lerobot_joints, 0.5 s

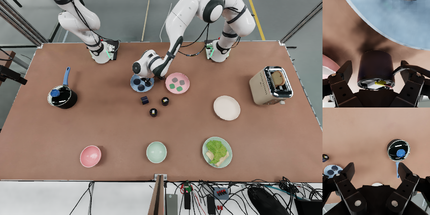R joints -1 1 -6 -85 -1 85 2, 543 -590 493, -3 -2 -100, -15 -99 2, 88. L joints -76 51 15 -82 -22 97 -10, 202 5 25, -42 40 -82, -68 -73 -1, 79. Camera 822 24 940, -33 -1 -94, 0 100 -1
{"right_j1.pos": -1.0, "right_j2.pos": 1.3, "right_j3.pos": -6.0, "right_j4.pos": -85.0, "right_j5.pos": -0.6, "right_j6.pos": 84.9, "right_j7.pos": 2.0, "right_grip.pos": 100, "left_j1.pos": -76.2, "left_j2.pos": 51.2, "left_j3.pos": 15.1, "left_j4.pos": -82.4, "left_j5.pos": -22.4, "left_j6.pos": 96.7, "left_j7.pos": -10.4, "left_grip.pos": 91}

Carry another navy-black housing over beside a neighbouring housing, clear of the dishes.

{"right_j1.pos": -1.0, "right_j2.pos": 1.3, "right_j3.pos": -6.0, "right_j4.pos": -85.0, "right_j5.pos": -0.6, "right_j6.pos": 84.9, "right_j7.pos": 2.0, "right_grip.pos": 100, "left_j1.pos": -74.5, "left_j2.pos": 51.1, "left_j3.pos": 15.6, "left_j4.pos": -74.4, "left_j5.pos": -21.2, "left_j6.pos": 90.0, "left_j7.pos": -10.5, "left_grip.pos": 90}
